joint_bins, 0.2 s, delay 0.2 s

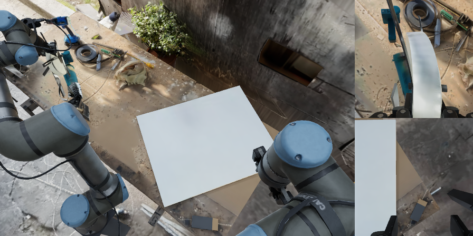R joints -32 -86 -60 -125 81 96, 355 -146 556, 14 -11 -98, -62 -79 0, 65. L joints -26 -107 -74 -71 78 19, 474 925 356, 35 18 -92, 67 -74 11, 28. Camera 85 -30 1200, 42 26 -87, 53 -85 0

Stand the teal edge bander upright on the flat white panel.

128 128 128 128 128 128 190 128 128 139 117 128 128 1
